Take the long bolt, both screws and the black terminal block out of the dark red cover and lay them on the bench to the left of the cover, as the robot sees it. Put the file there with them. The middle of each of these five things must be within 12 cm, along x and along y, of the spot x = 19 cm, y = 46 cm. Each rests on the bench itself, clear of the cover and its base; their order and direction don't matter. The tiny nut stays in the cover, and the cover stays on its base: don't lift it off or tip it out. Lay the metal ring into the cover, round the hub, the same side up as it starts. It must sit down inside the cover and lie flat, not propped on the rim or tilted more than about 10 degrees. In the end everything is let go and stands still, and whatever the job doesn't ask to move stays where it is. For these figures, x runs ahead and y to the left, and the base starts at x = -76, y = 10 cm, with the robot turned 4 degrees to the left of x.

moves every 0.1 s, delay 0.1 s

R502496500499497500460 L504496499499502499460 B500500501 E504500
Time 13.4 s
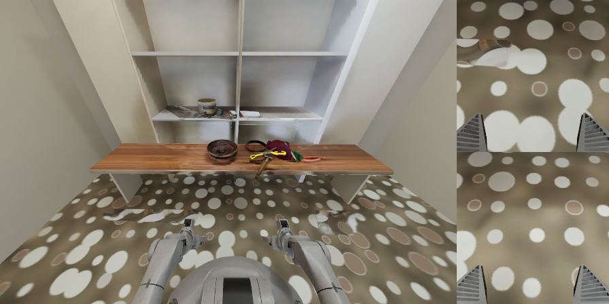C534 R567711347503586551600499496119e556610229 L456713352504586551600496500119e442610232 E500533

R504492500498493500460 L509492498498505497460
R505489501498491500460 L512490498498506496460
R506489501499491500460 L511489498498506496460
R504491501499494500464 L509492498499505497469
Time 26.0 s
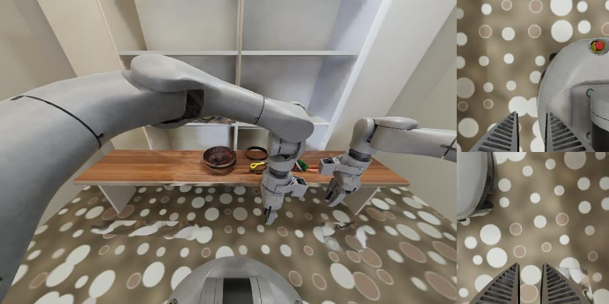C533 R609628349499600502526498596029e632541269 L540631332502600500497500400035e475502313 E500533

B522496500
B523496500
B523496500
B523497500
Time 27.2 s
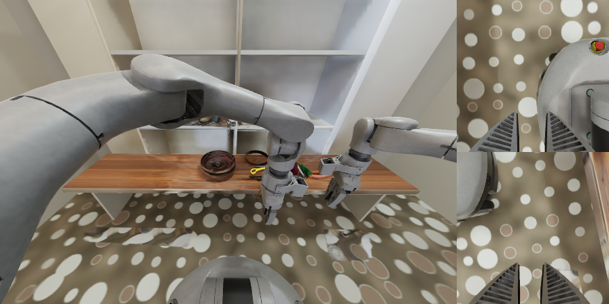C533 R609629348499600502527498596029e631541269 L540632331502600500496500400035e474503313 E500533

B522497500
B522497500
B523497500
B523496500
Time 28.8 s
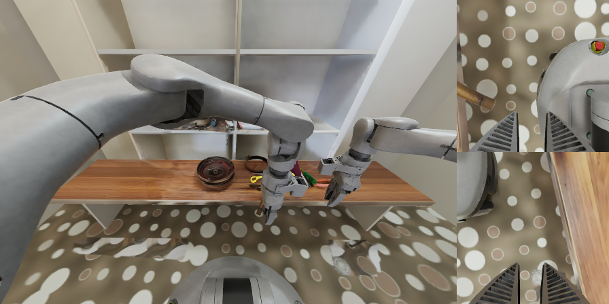C534 R613631348499600502526498596029e636544268 L544634331502600500497500400035e478505312 E500533

B522496500
B522496500
B522496500
B522497500
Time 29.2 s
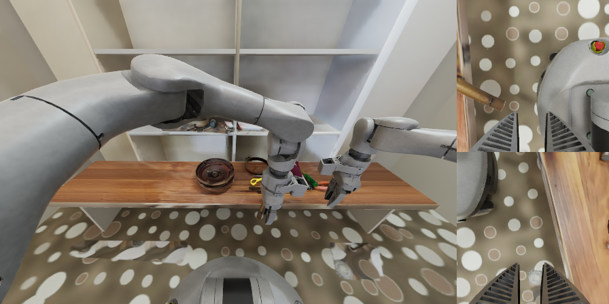C534 R610626346499600502527498596029e633538267 L541629330502600500496500400035e475500312 E500533

B522497500
B522497500
B522496500
B522496500
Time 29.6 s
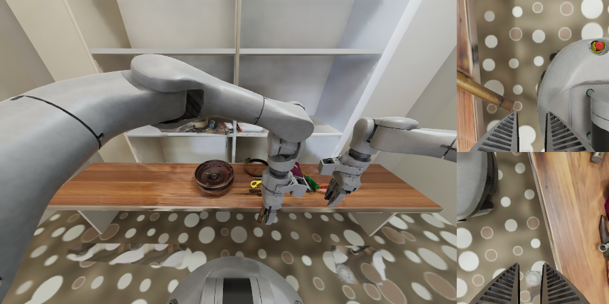C533 R613632350499600502527498596029e636544270 L544635333502600500496500400035e479506315 E500533

B522496500
B523496500
B523496500
B523496500
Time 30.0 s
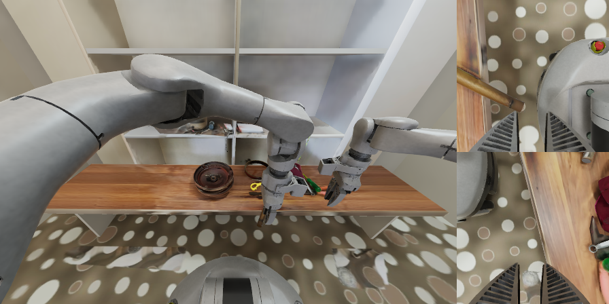C533 R610628347499600502527498596029e632540268 L540631331502600500496500400035e475502313 E500533

B522497500
B522497500
B522497500
B522496500
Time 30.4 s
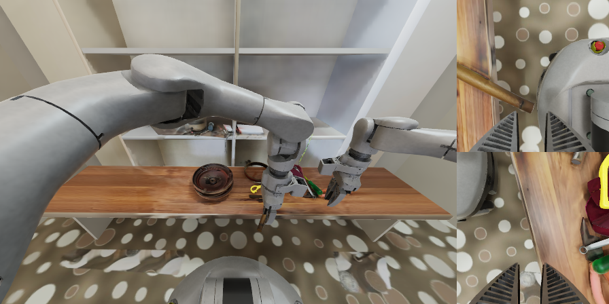C533 R609628351499600502526498597029e633541272 L540632334502600500497500400035e475503316 E500533

B522496500
B522496500
B522496500
B522496500
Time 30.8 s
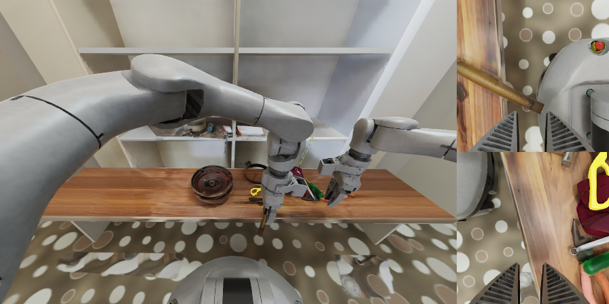C533 R610627350499600502528498596029e631540270 L540631334502600500495500400035e475502317 E500533

B522496500
B523496500
B523497500
B523497500
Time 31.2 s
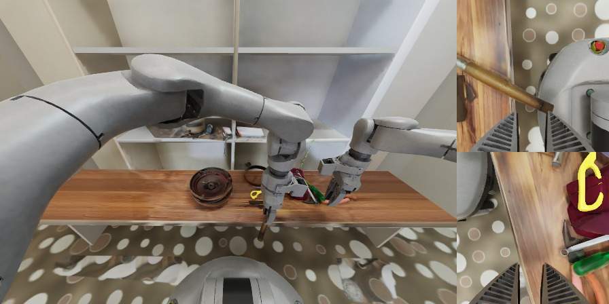C533 R609629349499600502526498597029e632542270 L540632332502600500497500400035e475503314 E500533

B522497500
B522496500
B522496500
B522496500
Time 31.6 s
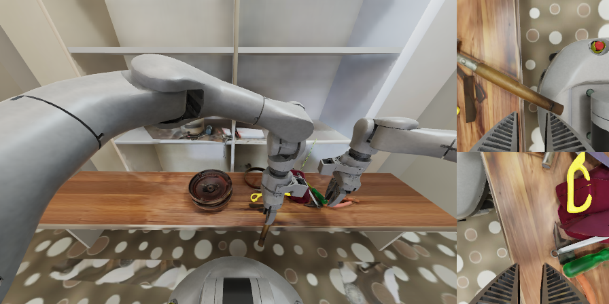C533 R608630348499600502526498596029e631542268 L539633331502600500497500400035e474504313 E500533

B522496500
B522496500
B522496500
B522497500
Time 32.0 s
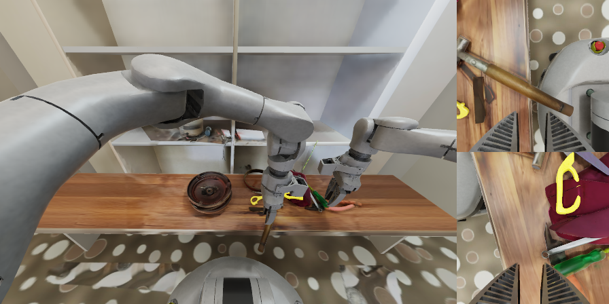C533 R608629348499600502527498596029e631542268 L539633331502600500496500400035e474503313 E500533

B523497500
B523497500
B523496500
B523496500
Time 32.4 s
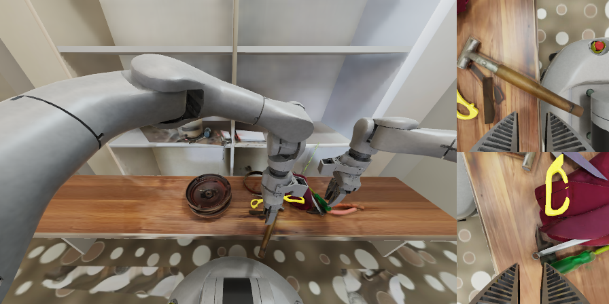C533 R611629348499600502526498596029e634542269 L542632331502600500497500400035e477503313 E500533

B522496500
B522496500
B522496500
B522496500
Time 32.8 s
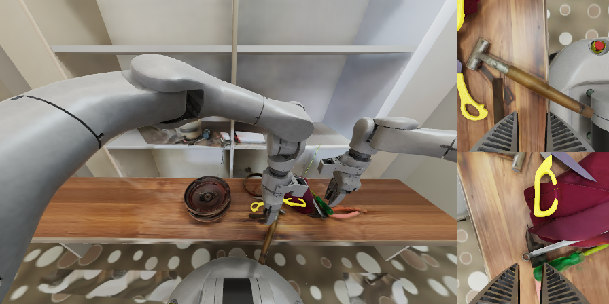C533 R612624349499600502526498596029e635537270 L543627333502600500497500400035e477498315 E500533

B522496500
B522497500
B522497500
B522497500
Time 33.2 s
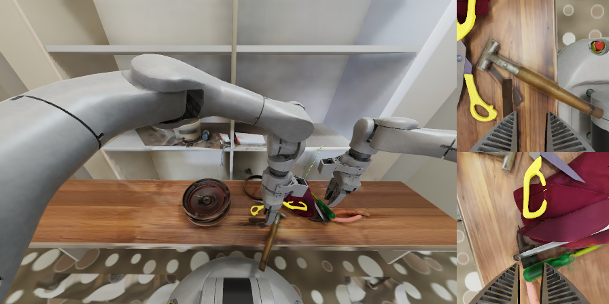C533 R609629347499600502527498596029e631542267 L539633330502600500496500400035e474504313 E500533

B522496500
B523496500
B523496500
B523496500
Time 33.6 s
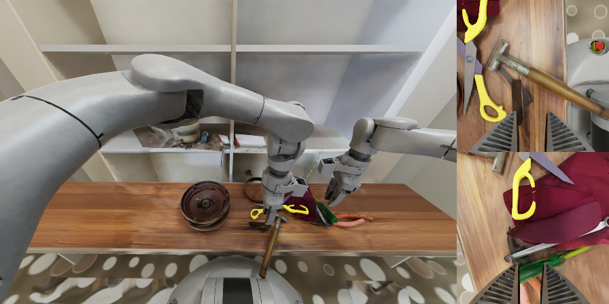C534 R605630343499600502528498596029e626542264 L535633328502600500495500400035e470504311 E500533

B522496500
B522496500
B517497500
B512498500
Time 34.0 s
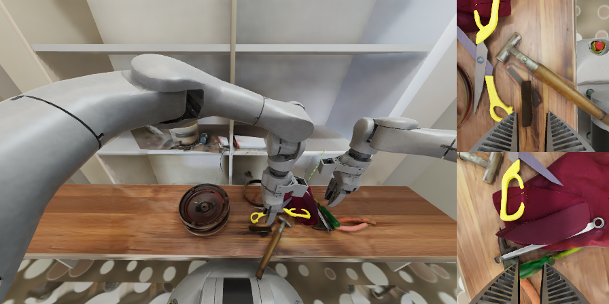C534 R614628347499600502527498596029e636541267 L545632331502600500496500400035e479503313 E500533

B508498500
B505498500
hold
hold
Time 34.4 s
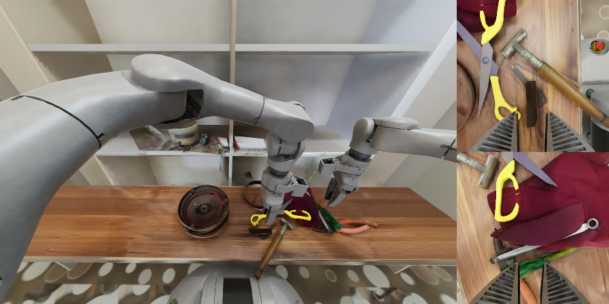C533 R609629348499600502526498596029e632542269 L540632331502600500497500400035e475504313 E500533

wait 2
L499525500499499500500e507512501
L496569500499498500500e516534503
L495579496500498500500e518540503
L501544492e511524501
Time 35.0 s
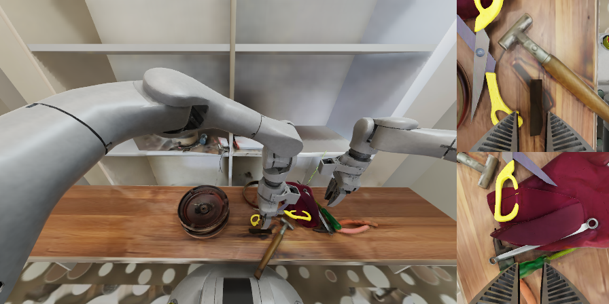C533 R609629348499600502526498596029e632542269 L537649333501600501499501400035e477509314 E500533

L504512494
L502502498
L501501499
L501501499
L501501499
L501501499
L501501499
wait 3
L500501499
L500502500
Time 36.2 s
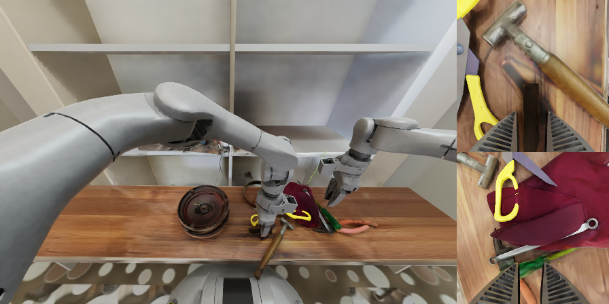C533 R609629348499600502526498596029e632542269 L538656331502600500499500400035e480515314 E500533

L501503500
L500504500
L500503500
L500503501
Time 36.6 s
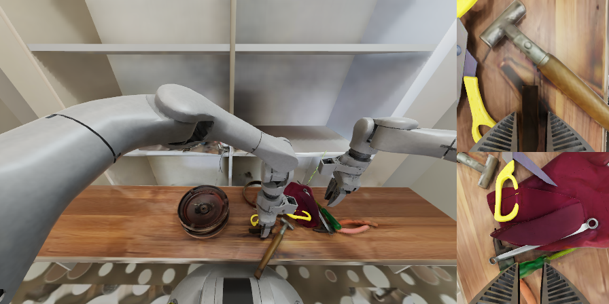C533 R609629348499600502526498596029e632542269 L538656331502600500499500400035e480515314 E500533

L500503501
L499503501
L499503502
L499502502500501500495
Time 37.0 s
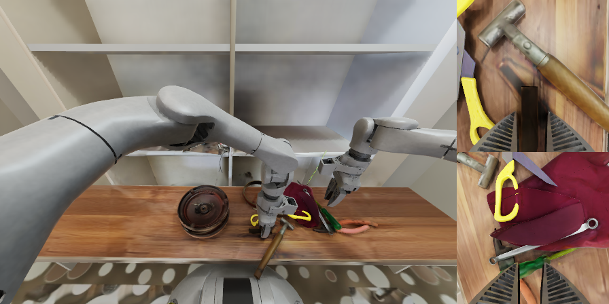C533 R609629348499600502526498596029e632542269 L538657331502600500499500400035e480516314 E500533

L499501501500501500495
L499500501500500500490
L499500501500500501490
L499500501500500501490
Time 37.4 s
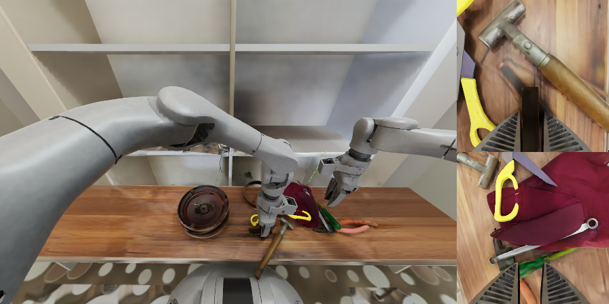C533 R609629348499600502526498596029e632542269 L539658331502600500499500400023e480516314 E500533

L497501500500500501490
L496501500500500501495
L496501501500500501495
L496501501500500501495
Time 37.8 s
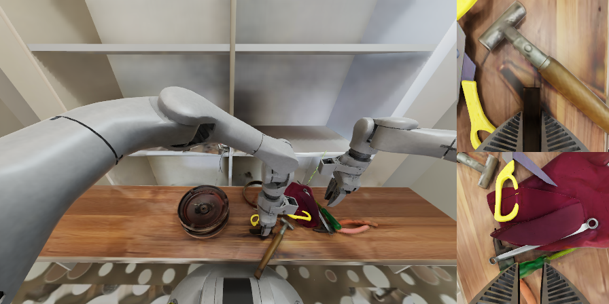C533 R609629348499600502526498596029e632542269 L539658331502600500499500400020e481516314 E500533

L496500501500500501505
L496501501
L496501501
L496501501
L496501501
L496500501
L496500500
L496501500
L497501500
L497500500
L497500501
L497500501
L491494503501501500500e494492502
L477479508501503500500e483473502
L465459511501504500500e471452500
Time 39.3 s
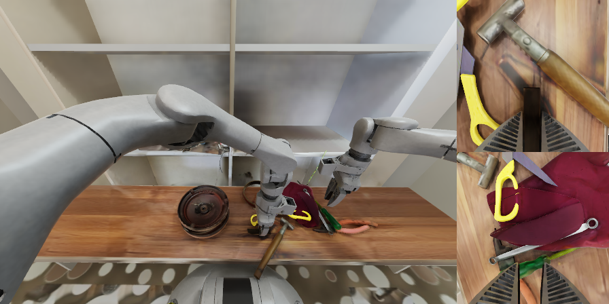C533 R609629348499600502526498596029e632542269 L536656331501600500498500400020e479513314 E500533

L458446509501504500500e464440494
L460447503500503499500e464442489
L473461499e474458489
L490480500e487480493
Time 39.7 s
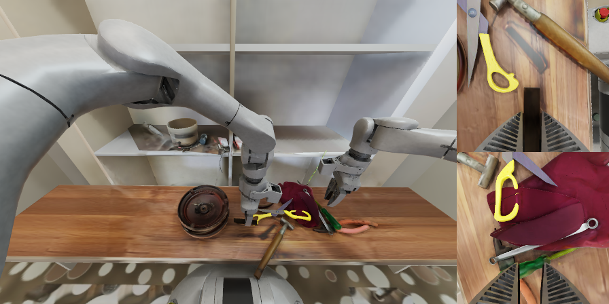C533 R609629348499600502526499596029e632542269 L519638332501600499492499400020e467495312 E500533

L500493501
L502498500
L502498499
L502498499
L502498500
L502499500
L502499500
L502498500
L502498500
L502499500
L502499500
L502498500
L502498500
L500498503e498498500
L496497511501500499500e493497500
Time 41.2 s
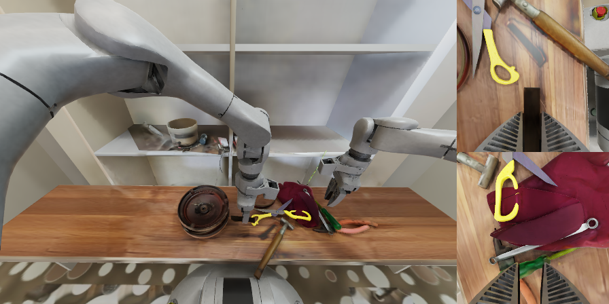C533 R609629348499600502526499596029e632542269 L518637332501600499492499400020e464491311 E500533

L489494524503500498500e486495501
L481492533504500497500e478493500
L474490540505500497500e472492500
L467487544505499497500e467491499
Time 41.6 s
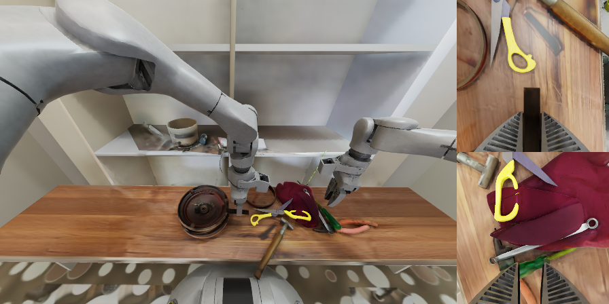C533 R609629348499600502526499596029e632542269 L510635345503600504492505400020e457489311 E500533

L459485544505500497500e461491497
L453484542505501497500e456491494
L447484537504501497500e453492491
L442485530504502498500e450494488
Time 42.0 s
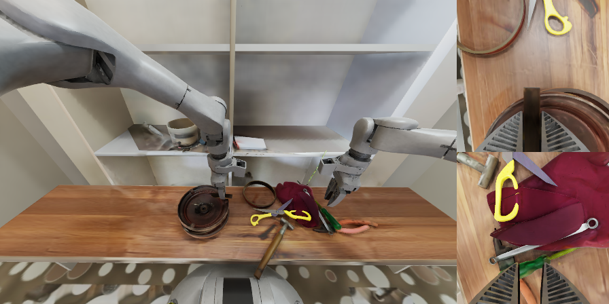C533 R609629348499600502526499596029e632542269 L490630362505599511491511401020e441487309 E500533

L439487521503503499500e449496484
L437490510501504499500e449499481
L438493501500504499500e449501478
L441497492499505499500e450505475
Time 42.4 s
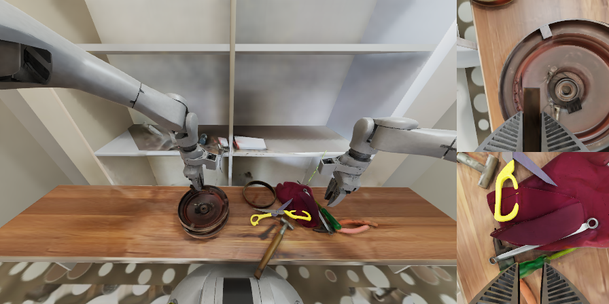C533 R609629348499600502526499596029e632542269 L462628367505599512485513402020e422487303 E500533

L446501484498506500500e453508474
L451504477497506500500e456511473
L457507472496506500500e460513472
L464508470496506500500e465515473
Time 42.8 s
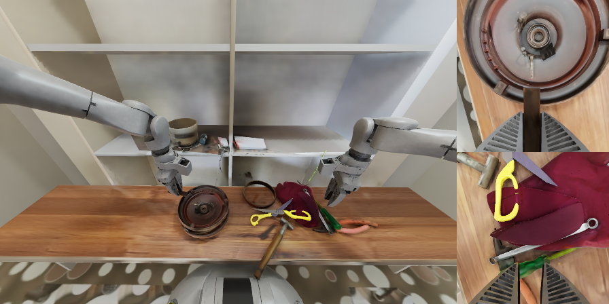C533 R609629348499600502526499596029e632542269 L442630359503600508477508403020e406490295 E500533

L470509469496506500500e469515474
L477510471497506499500e474515476
L483509474497505499500e479515479
L489506480498505500500e484513483
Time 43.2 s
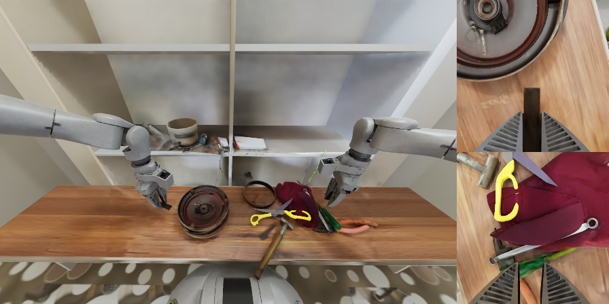C533 R609629348499600502526499596029e632542269 L428636346502600501469502405020e395496286 E500533

L494505485498504500500e489510488
L499503491e493506493
L501500497e497502496
L502499499
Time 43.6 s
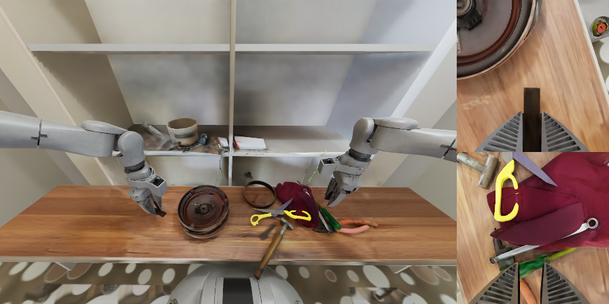C533 R609629348499600502526499596029e632542269 L425638341501600499465499406020e390500282 E500533

L502498501
L502499500
L502499500
L502499501
L502498501
L502498501
L502498501
L502499501
L502499501
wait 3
L493511505e498507502
L473538509e495523507
L454562503e494536509
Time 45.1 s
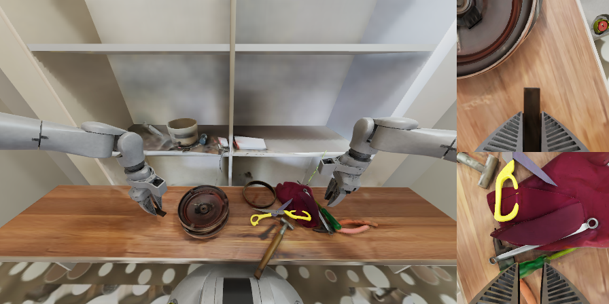C533 R609629348499600502526499596029e632542269 L423641343501600500464501407020e390502282 E500533

L457558491e494531506
L479531489e497516502
L495509495
hold
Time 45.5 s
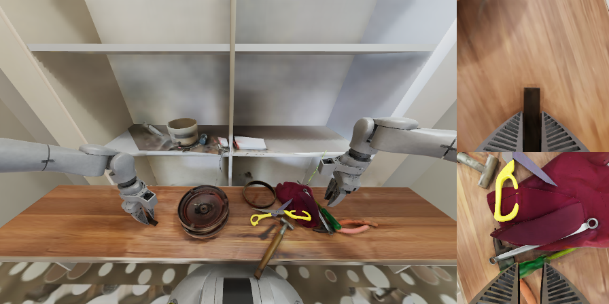C533 R609629348499600502526499596029e632542269 L411657342501600499465499406020e388511284 E500533

hold
hold
L499500501500500500519
L500500501500500500519
L500500501500500500513
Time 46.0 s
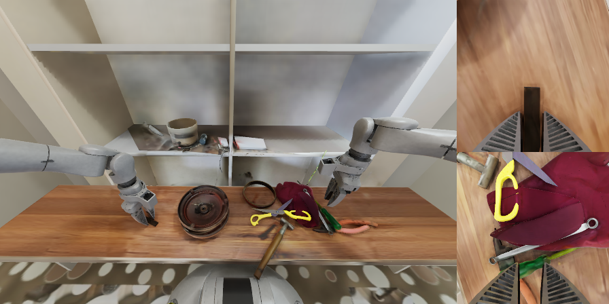C533 R609629348499600502526499596029e632542269 L411657342502600499465500406030e388511284 E500533

L500501500
hold
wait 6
L506493507501500500500e502497502
L523477522502499499500e508487509
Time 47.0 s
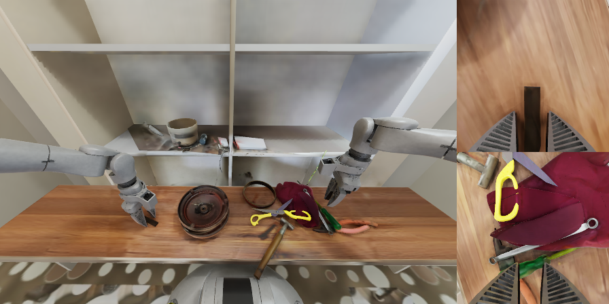C533 R609629348499600502526499596029e632542269 L411657343502600499464500407037e390509286 E500533

L546456535503498499500e518474517
L564441538503499500500e527464522
L575436527e534459523
L577440509499501501500e538459520
